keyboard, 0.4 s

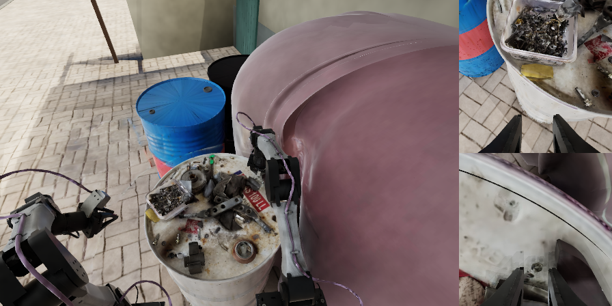R 124 806 652, 3 100 8, 95 -1 -30, 17. L -404 672 369, 50 67 54, 77 -6 -64, 23. Camera 834, -1 72 70, 100 2 0

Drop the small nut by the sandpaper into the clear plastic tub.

R> d1 f9 s3 k1 L> x1
